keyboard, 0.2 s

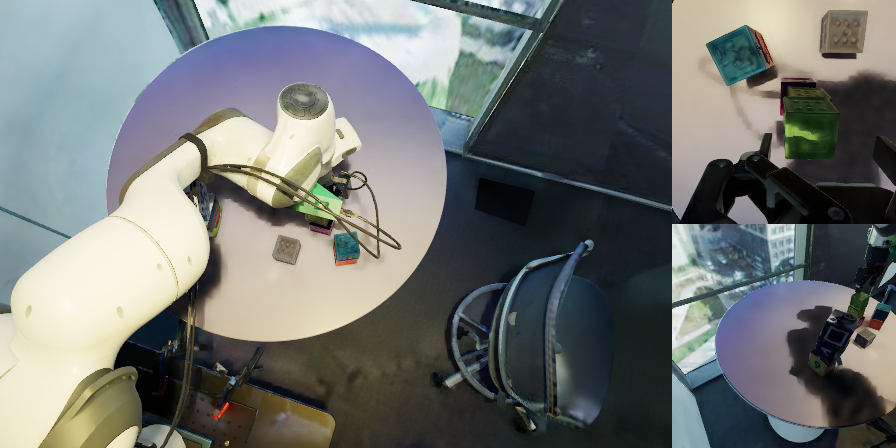R -45 856 336, 0 100 -2, -96 0 27, 87. Camera 1051, 0 95 30, 100 0 0

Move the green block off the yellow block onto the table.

> d1 f15 w2 e1
